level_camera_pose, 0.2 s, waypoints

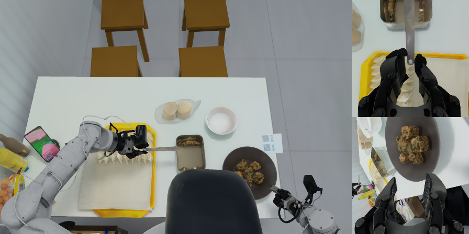R 390 1189 210, -34 72 60, 52 68 -51, 49. L -129 1157 375, 72 69 3, 5 0 -100, 12. Camera 1342, 0 91 41, 100 0 0
R597797302466572560552568449049 L468789344572569503505500400012

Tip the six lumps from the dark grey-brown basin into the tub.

R600803298464573558545568442038 L467789344572570504505500400000
